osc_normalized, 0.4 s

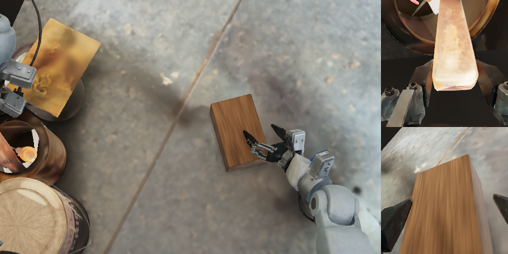R 483 -71 116, 54 68 -49, 54 -73 -42, 92. L 249 542 261, -43 23 -87, -90 -20 39, 45. Camera 136 3 1329, 24 8 -97, 31 -95 0

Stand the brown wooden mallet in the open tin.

[0.000, 0.000, 0.000, 0.000, 0.000, 0.000, -0.83, -0.029, 0.014, -0.064, -0.009, -0.008, 0.102, 1.00]
